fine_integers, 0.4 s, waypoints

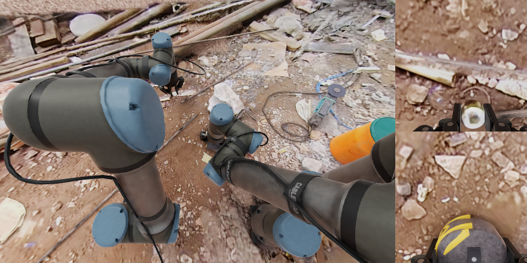R 340 -50 15, 0 -1 -100, -26 -96 1, 69. L 616 173 64, 0 0 -100, 50 -87 0, 28. Camera 80 9 776, 40 3 -92, 4 -100 -2
33997,-5002,1457,31067,-4168,-1,6908,61550,17329,6446,-30346,-8110,28,2826

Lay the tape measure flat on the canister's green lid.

33930,-5203,2569,31062,-4152,0,2869,61547,17237,6853,-30344,-8118,18,27
